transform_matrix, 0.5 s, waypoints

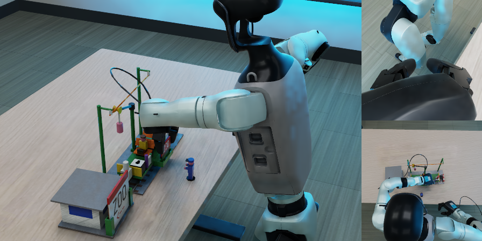R 66 -182 59, -39 53 -76, 81 59 0, 18, tips -10 69 125, -9 94 123, -47 42 56. L 273 -62 70, -1 15 -99, 8 -98 -15, 66, tips 15 41 127, 17 118 132, 46 40 54. Camera -291 1056 861, 37 -79 -50, -91 -42 0
right matrix: -0.449 0.805 -0.387 0.066 0.608 0.593 0.528 -0.182 0.655 0.002 -0.756 0.059; gripper: 0.018; thumb: -0.010 0.069 0.125; index: -0.009 0.094 0.123; middle: -0.047 0.042 0.056
left matrix: 0.996 0.084 -0.015 0.273 0.085 -0.985 0.151 -0.062 -0.002 -0.152 -0.988 0.070; gripper: 0.066; thumb: 0.015 0.041 0.127; index: 0.017 0.118 0.132; middle: 0.046 0.040 0.054

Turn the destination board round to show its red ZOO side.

right matrix: -0.450 0.805 -0.387 0.066 0.608 0.593 0.528 -0.182 0.654 0.002 -0.756 0.059; gripper: 0.024
left matrix: 0.997 0.082 -0.010 0.273 0.083 -0.986 0.143 -0.063 0.002 -0.143 -0.990 0.063; gripper: 0.023
